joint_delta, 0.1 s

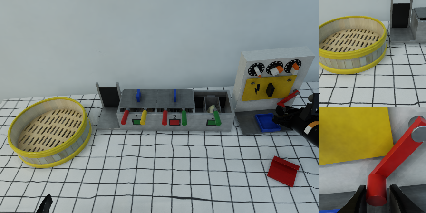R joints -13 125 -52 -28 -51 24, 502 -335 37, 93 15 -34, 9 -98 -20, 20. L joints 2 -1 0 -6 19 6, 178 292 165, 96 -2 -27, -3 -100 -2, 100. Camera 5 20 564, 71 3 -70, -1 -100 -5

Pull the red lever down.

R487497491528544427499
